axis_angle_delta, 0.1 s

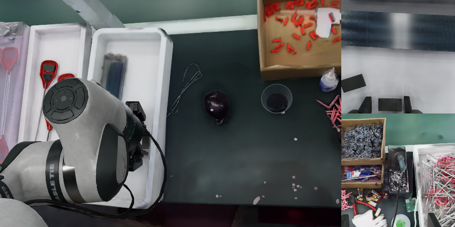R 353 -369 404, 49 0 -87, -3 -100 -2, 89. L 384 344 105, -3 1 -100, 100 -3 -3, 41. Camera 261 51 985, 20 25 -95, 4 -97 -25

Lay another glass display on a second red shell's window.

left position: 0.2 -0.1 -0.2; rotation: -0.19 -0.95 -0.26 1.5; gripper: 4.2
